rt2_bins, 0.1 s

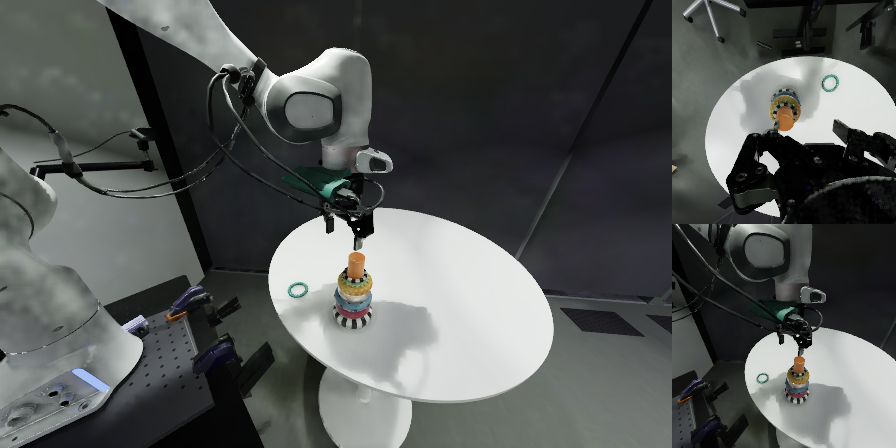R 485 -205 220, -1 2 -100, 1 100 2, 88. Camera 191 -503 488, 59 65 -47, 74 -67 0

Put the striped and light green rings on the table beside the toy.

0 129 125 127 128 128 128 0
